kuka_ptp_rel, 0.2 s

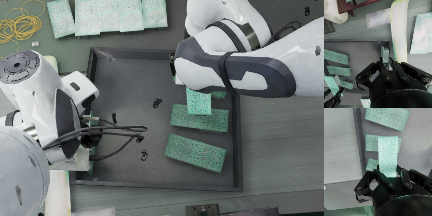R joints -2 36 21 -102 -17 135 33, 632 -113 76, 0 2 -100, 15 99 2, 60. L joints -47 18 32 -134 -28 146 16, 498 172 78, -2 -10 -100, 18 98 -10, 29. Camera 148 37 959, 43 -6 -90, -13 -99 0

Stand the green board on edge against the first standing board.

R: PTP_REL {A1 -5.94, A2 -3.00, A3 5.50, A4 -5.36, A5 7.33, A6 5.16, A7 -5.75}
R: GRIP(20.0)
L: PTP_REL {A1 0.51, A2 -3.23, A3 0.58, A4 0.28, A5 0.33, A6 -3.01, A7 0.41}
L: GRIP(48.0)
